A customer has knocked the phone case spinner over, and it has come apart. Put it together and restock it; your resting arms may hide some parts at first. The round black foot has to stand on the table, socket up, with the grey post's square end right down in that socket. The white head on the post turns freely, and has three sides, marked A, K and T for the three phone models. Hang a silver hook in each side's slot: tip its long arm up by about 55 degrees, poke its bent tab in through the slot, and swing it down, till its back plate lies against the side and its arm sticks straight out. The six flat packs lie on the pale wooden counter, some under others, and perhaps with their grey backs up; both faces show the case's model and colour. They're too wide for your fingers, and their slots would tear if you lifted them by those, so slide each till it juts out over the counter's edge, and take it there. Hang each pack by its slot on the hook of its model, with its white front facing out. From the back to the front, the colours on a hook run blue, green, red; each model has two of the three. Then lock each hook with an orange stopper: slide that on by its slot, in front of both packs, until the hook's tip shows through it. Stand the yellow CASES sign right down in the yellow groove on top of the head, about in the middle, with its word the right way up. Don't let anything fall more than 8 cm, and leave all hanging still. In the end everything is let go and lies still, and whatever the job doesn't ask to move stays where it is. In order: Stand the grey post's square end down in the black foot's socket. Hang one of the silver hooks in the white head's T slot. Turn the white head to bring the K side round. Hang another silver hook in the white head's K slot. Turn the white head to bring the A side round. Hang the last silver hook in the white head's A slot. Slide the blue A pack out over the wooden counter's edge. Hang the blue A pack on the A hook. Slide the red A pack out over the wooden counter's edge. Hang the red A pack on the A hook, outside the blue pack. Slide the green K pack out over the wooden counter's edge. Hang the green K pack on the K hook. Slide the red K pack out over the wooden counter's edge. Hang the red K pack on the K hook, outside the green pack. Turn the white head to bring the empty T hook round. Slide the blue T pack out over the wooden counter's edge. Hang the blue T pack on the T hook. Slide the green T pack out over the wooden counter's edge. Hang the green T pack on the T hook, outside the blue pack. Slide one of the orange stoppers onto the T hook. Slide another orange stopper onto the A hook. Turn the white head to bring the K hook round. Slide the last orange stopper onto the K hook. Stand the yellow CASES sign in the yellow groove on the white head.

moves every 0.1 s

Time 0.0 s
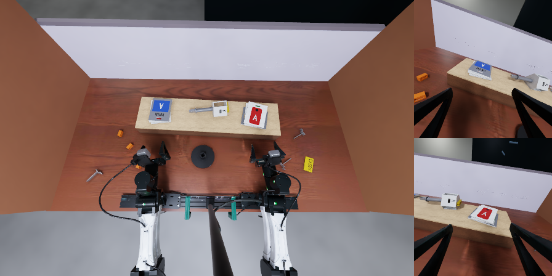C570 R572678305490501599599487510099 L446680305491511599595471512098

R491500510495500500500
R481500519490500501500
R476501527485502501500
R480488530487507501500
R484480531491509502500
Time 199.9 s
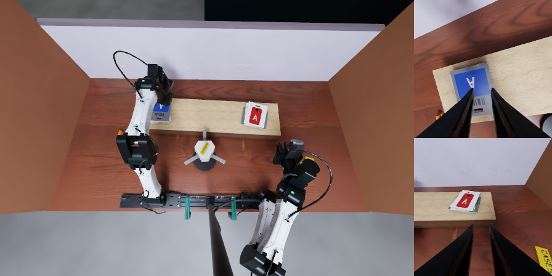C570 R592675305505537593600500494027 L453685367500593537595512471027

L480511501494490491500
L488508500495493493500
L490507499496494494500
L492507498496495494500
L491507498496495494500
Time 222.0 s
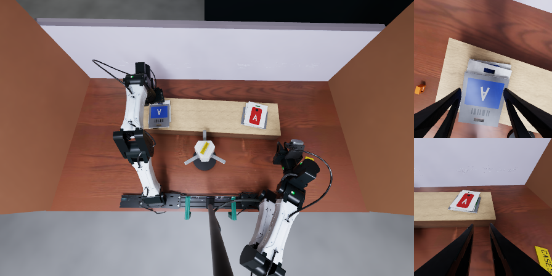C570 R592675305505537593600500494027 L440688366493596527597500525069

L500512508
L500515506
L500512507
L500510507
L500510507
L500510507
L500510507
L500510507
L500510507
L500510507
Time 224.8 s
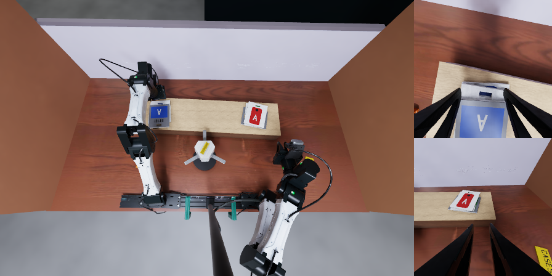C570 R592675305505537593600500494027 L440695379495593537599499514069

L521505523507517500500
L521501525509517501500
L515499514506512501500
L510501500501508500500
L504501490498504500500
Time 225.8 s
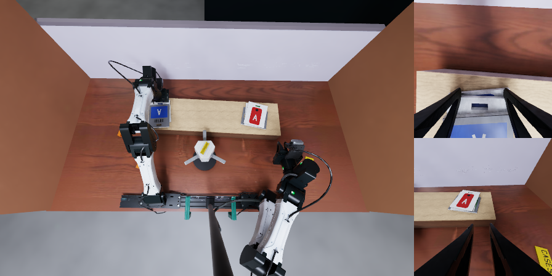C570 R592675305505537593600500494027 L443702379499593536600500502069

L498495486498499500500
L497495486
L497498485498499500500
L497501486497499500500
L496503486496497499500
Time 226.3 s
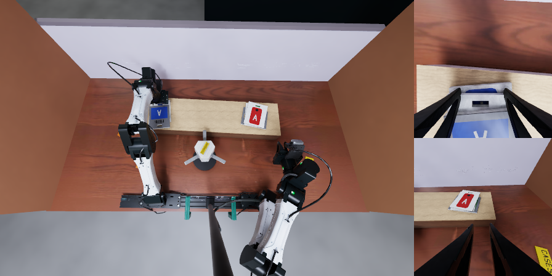C570 R592675305505537593600500494027 L443702377499594534600500503069

L495504484496495499500
L493505482495492499500
L491506480495489499500
L490507478494486499500
L490507476493485499500
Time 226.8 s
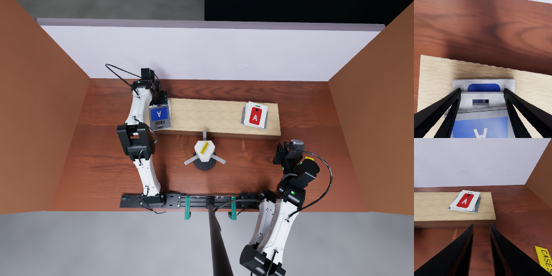C570 R592675305505537593600500494027 L441701374497594533599499512069

L491507479494486499500
L491506479494488499500
L492505479494488499500
L492505478493488499500
L493505481494491500500
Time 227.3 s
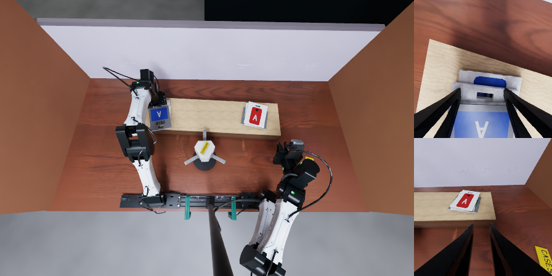C570 R592675305505537593600500494027 L439701371494595529597499525069

L494503483495492500500
L495502484496493500500
L495501485496495500500
L496501486496496500500
L497501487497498500500
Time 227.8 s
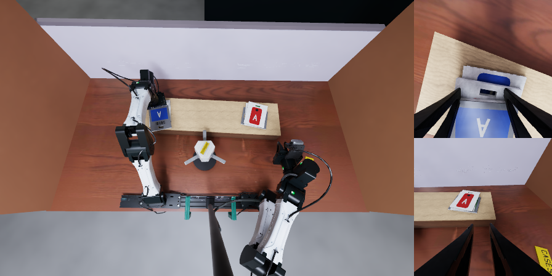C570 R592675305505537593600500494027 L438701369492596527596499530069

L497500489497498500500
L498500489497498500500
L498500489497498500500
L498500490
L498500490
L498500490
L498500490
L498500490
L498500490
L498500490
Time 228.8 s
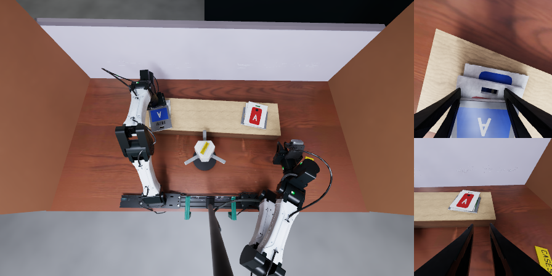C570 R592675305505537593600500494027 L438702368492596526595500531069

L499500492
L500500495
L500500496
L500500496
L500500496
L500500496
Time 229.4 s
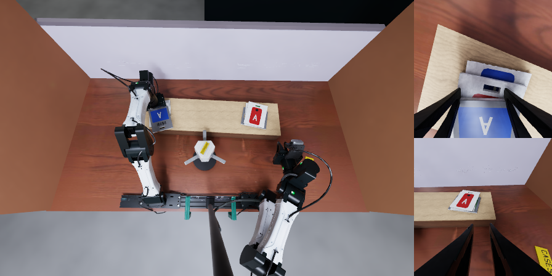C570 R592675305505537593600500494027 L438702367492597525595500531069

L500500497
hold
hold
hold
hold
L501492501500500499474
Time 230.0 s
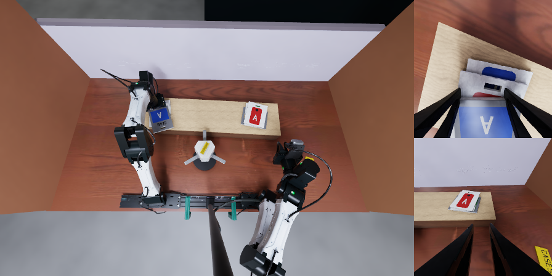C570 R592675305505537593600500494027 L437702366491597524595501532063

L500484502500501499474
L500474506503502500488
L499464514507504501500
L499464513510509503500
L499465511512515504500
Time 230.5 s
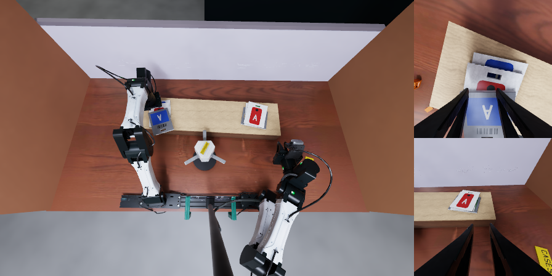C570 R592675305505537593600500494027 L437695364491597522595502530044

L499467505514520507500
L499468499514523508500
L499472494513525510500
L499476492513526511500
L500480490512526513500
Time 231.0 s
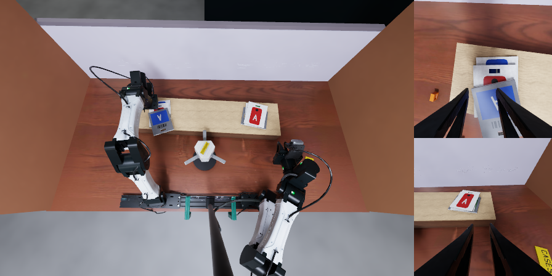C570 R592675305505537593600500494027 L435687361489591540599509507044

L501481489511526513500
L502482488511526514500
L501483487512525515500
L502485485512525516500
L503486484511524516500
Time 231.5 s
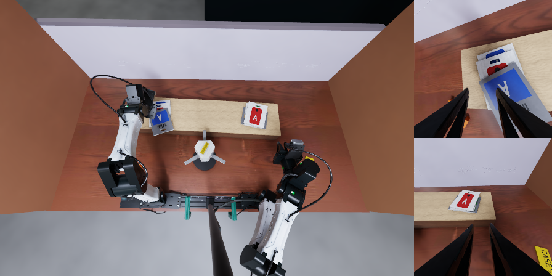C570 R592675305505537593600500494027 L434684352487582555595526483044

L504489483510524517500
L504491483510523518500
L504493482510523519500
L504494481510522520500
L504496480510521520500
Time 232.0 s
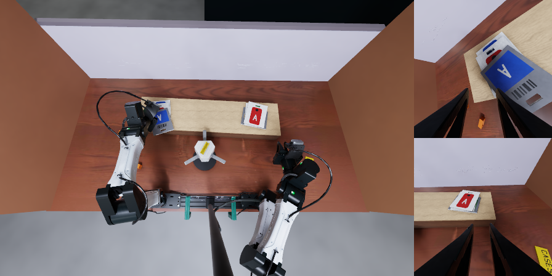C570 R592675305505537593600500494027 L434683342485571568580549466044

L504498480510521521500
L505500480509520522500
L505502480509520522500
L506503480509519523500
L506505479508518523500
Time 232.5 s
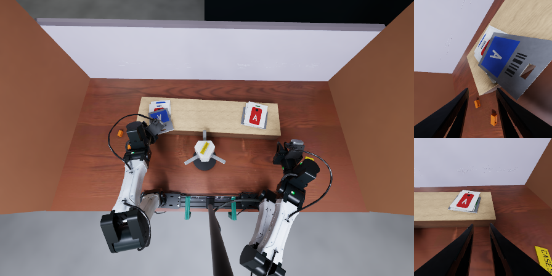C570 R592675305505537593600500494027 L435687330483558580557572460044

L507510480508518523500
L508514482508518523500
L511523484507520520500
L514528486506521518500
L513521492503518513500
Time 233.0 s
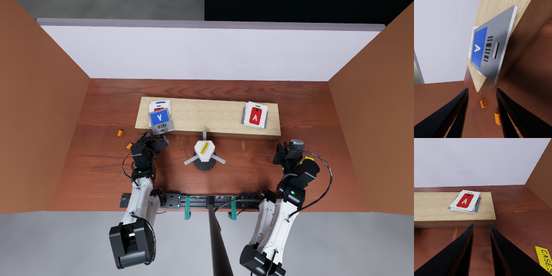C570 R592675305505537593600500494027 L436698321487546588530586459044

L515517497502517511500
L514511502505516510500
L512510508503512507500
L510508513500509505500
L507499520501507503500
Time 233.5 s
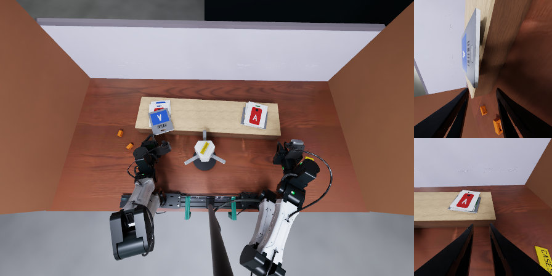C570 R592675305505537593600500494027 L438704321493544590518589458044

L505494523502505502500
L505488522504505502500
L505482524505505502500
L505482524505505502500
L505482525505505502500
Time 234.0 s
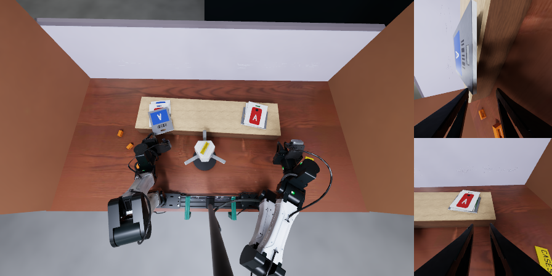C570 R592675305505537593600500494027 L438706324493546589518588456044

L506484523505504502500
L506484523505504502500
L505484523505504502500
L503484522505503502500
L504484519505503502500
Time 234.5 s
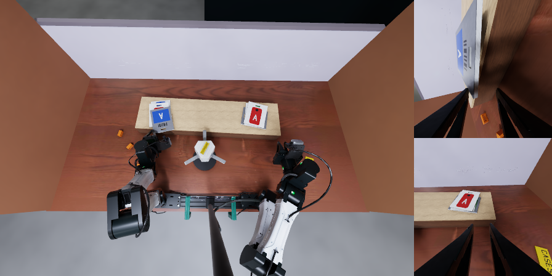C570 R592675305505537593600500494027 L438706327494546589517588456044

L504485516505503502500
L504486515505503502500
L504486515505503502500
L504487514504503502500
L504487514504503502500
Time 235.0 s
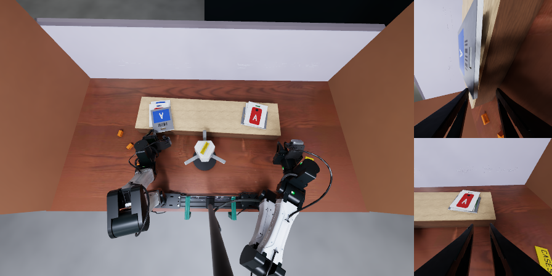C570 R592675305505537593600500494027 L438706328494545589517588457044

L505487514504503502500
L504487514504503502500
L504487514504503502500
L504487514504503502500
L505487514504504502500
L504487514504504502500
L504487514504503502500
L504487514504503501500
L505487514504503501500
L504487514504503502500
L504487514504503502500
L504487514504504502500
L504487514504503502500
L505487514504503502500
L504487514504503501500
L504487514504504502500
L504487514504504502500
L504487514504504501500
L504487514504503501500
L507482520506505502500
L509477525508507503500
L509477524507507503500
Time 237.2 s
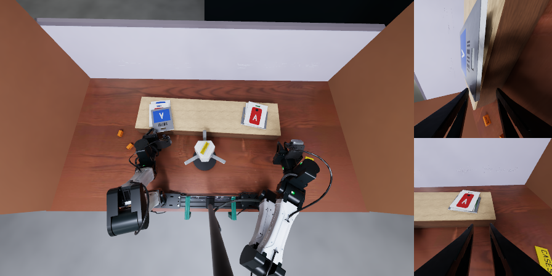C570 R592675305505537593600500494027 L438704330494544590516589458044

L509480520506506502500
L507485514505505501500
L506489510503504501500
L505491508503503501500
L504493506502502501500
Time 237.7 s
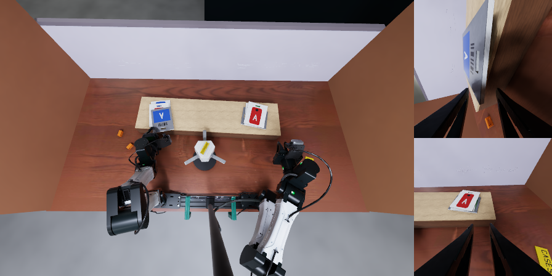C570 R592675305505537593600500494027 L439704330495543590516589458044

L503494504
L503494504
L503494504
L503494504
L503493505502502501500
L504493505502502501500
L504493505502502501500
L503493506503502501500
L502493506503502501500
L503493506502502501500
L504493506502502501500
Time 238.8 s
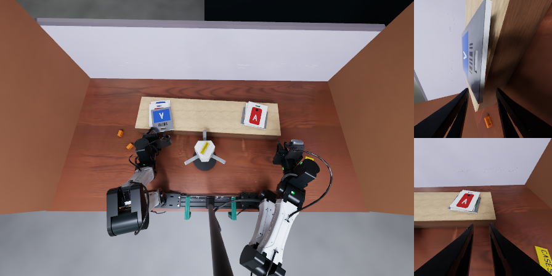C570 R592675305505537593600500494027 L439704330495544590516589458044

L504493506503502501500
L503492506503502501500
L502492506503502501500
L502492506503502501500
L503492506503502501500
L504492506503502501500
L504492506503502501500
L503492506503502501500
L503492506503502501500
L503492506503502501500
L503493506503502501500
L503492506503502501500
L503493506503502501500
L503492506503502501500
L503492506503502501500
L503492506503502501500
L505487512505507502500
L507482517507512503500
L508484516506515503500
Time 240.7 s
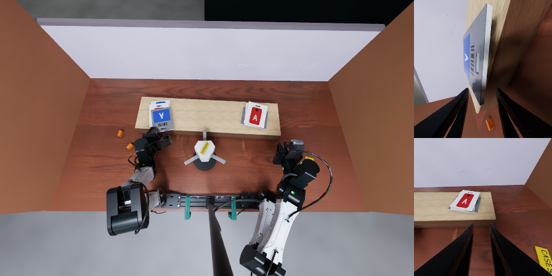C570 R592675305505537593600500494027 L439703331499542591514590458044

L508486515505517503500
L508486513505514502500
L508487512504510502500
L506489509503506501500
L503492507502504501500
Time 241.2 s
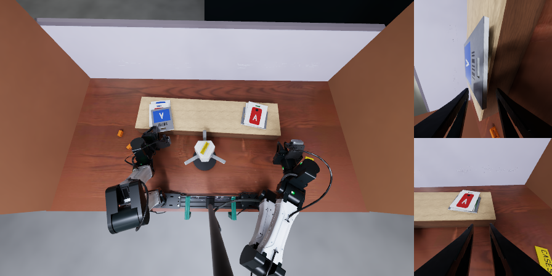C570 R592675305505537593600500494027 L441703331507542591510590458044

L503494505502503500500
L502495503501502500500
L502496501
L502496502
L502495502
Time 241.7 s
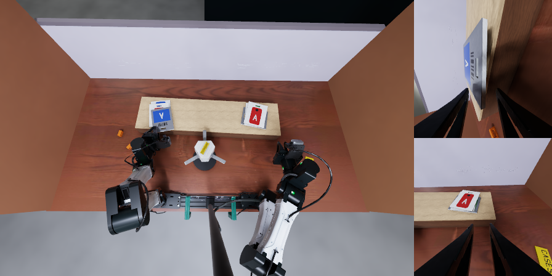C570 R592675305505537593600500494027 L441703331507542590510590457044

L502497502
L502497502
L502497502
L502497502
L502497502
L502497502
L502497502
L502497502
L501497502
L500497502
L500497502
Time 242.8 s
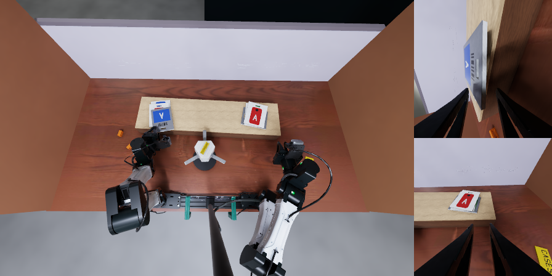C570 R592675305505537593600500494027 L441703331509542590509590457044

L500497502
L500497502
L500497502
L500497502
L500497502
L500497502
L500497502
L500497502
L500498502
L500498502
L500498502
L500498502
L500498502
L500498502500500500460
L500498502500500500460
L500498502501500500479
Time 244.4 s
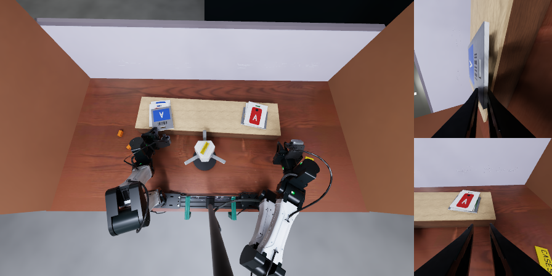C570 R592675305505537593600500494027 L441700332509539592508592460012

L500507498497499499489
L500509497496499499489
L500510497496499498490
L500510497496499498490
L501510497496499498490
L501504496496499498490
L500497495496500498490
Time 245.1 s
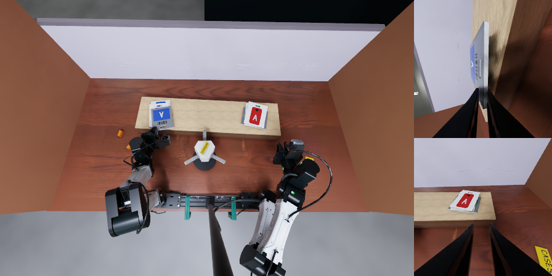C570 R592675305505537593600500494027 L441699332509538592508592461011

L500487496496500499490
L500481498497500499490
L499475502
L498474505
L502473506498500498493
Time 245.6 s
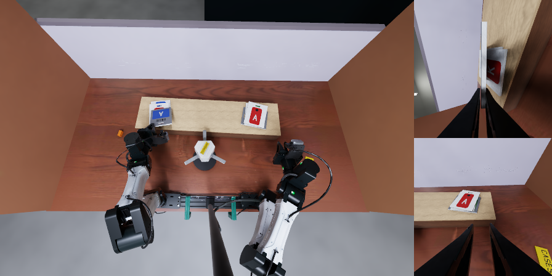C570 R592675305505537593600500494027 L441689333509541591508591459007

L505471506497500496494
L517468510497500492494
L528465513498500489494
L526473512498500489494
L526479509496498487494
